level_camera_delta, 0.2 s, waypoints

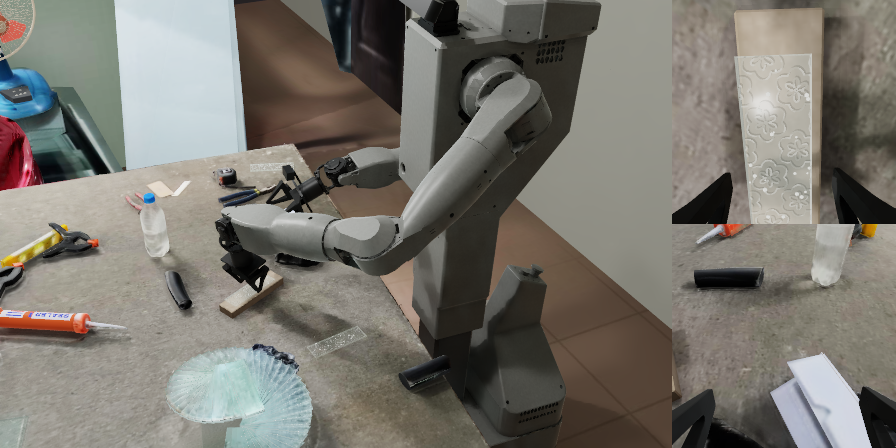R -171 1187 1800, -86 41 -31, -34 -2 94, 89. L -225 1264 1571, 13 98 14, 75 0 -66, 61. Camera 1312, 0 56 83, 100 0 0

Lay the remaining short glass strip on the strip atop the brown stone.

R499498499500500500499 L511480477503503499502
